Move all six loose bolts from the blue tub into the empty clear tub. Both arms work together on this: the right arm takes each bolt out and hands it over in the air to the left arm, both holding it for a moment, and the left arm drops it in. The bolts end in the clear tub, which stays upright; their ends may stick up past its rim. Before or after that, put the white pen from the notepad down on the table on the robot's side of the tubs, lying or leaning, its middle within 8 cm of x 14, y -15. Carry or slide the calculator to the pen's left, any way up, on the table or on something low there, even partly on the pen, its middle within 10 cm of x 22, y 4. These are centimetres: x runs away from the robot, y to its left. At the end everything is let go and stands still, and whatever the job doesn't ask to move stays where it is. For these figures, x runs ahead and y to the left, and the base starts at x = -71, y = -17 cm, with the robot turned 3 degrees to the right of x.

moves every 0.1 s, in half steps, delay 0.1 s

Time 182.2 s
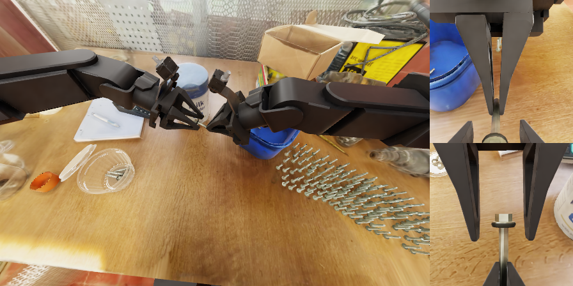C559 R496568300424563518524501597005e610535288 L492564300587545479477499403033e384524281

R500496500
L498500504
L498500504
hold
hold
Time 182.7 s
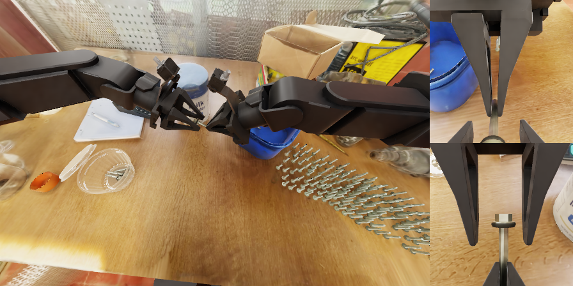C559 R496567300424563519524500597005e610534288 L493564300587545479477499403033e384524282

L500498502500500500466
L500498502500500500466
L500498502500500500481
L500498502500500500485
L500498502500500500485
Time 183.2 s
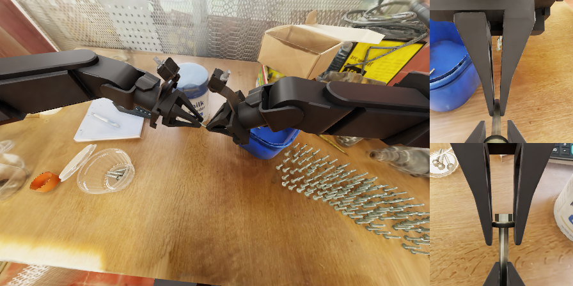C559 R496567299424563518524500597005e610534288 L493564300587546480477500403015e384524282

L500498500500500500485
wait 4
R500498502500500500516
R500498500498500500516
R500498502498500500513
hold
hold
hold
